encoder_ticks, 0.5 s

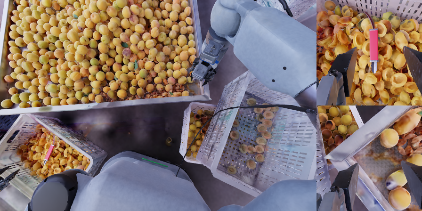R joints -116 -79 73 74 51 39 -82, 463 -69 534, -26 -3 -96, 23 97 -9, 49. L joints 156 -76 -102 -82 -40 -6 72, -152 638 402, 54 0 -84, 1 -100 0, 50. Camera 209 29 1146, 17 5 -98, 29 -96 0
729,1145,2879,2887,2632,2488,1117,49,3827,1187,889,1119,1592,1980,2870,50

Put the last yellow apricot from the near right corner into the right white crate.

661,1117,2920,2861,2593,2476,1114,50,3827,1187,889,1119,1592,1980,2870,50
